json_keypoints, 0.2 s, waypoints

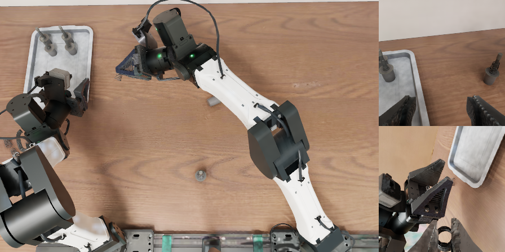R 419 226 179, -3 92 -39, 26 -37 -89, 14. L 415 359 130, 92 -26 -28, -27 -96 1, 42. Camera 28 39 888, 32 2 -95, 0 -100 -2
{"right": {"points": [422.3, 115.8, 225.7, 414.2, 232.6, 194.4, 423.0, 220.2, 164.1]}, "left": {"points": [304.1, 390.3, 164.4, 406.5, 329.2, 130.6, 423.1, 388.8, 129.9]}}

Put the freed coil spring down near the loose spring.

{"right": {"points": [422.2, 115.9, 225.6, 415.9, 230.1, 188.0, 421.1, 222.8, 170.2]}, "left": {"points": [240.8, 353.2, 177.9, 334.4, 280.1, 142.5, 358.4, 337.2, 142.0]}}
